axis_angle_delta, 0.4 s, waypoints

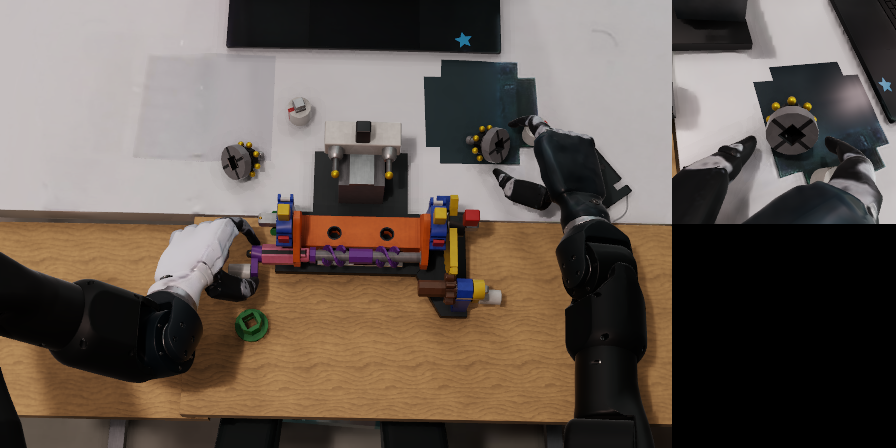R 634 -176 37, 37 63 -68, 93 -22 30, 56, tips 11 85 165, 12 158 178, -5 100 117, -19 108 113, -38 117 111. L 452 122 53, 8 -57 -82, 99 10 2, 37, tips 10 99 159, 11 160 162, 26 112 111, 34 109 111, 57 108 108. Camera 119 -9 1117, 35 3 -94, 10 -100 0

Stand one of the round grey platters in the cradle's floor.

right position: 0.0 0.3 0.3; rotation: -0.12 -0.47 0.87 0.6; gripper: 6.3; thumb: 0.0 0.0 0.0; index: 0.0 -0.1 0.0; middle: 0.0 0.0 0.0
left gripper: 2.1; thumb: 0.0 -0.1 0.0; index: 0.0 0.1 0.0; middle: 0.0 0.0 0.0
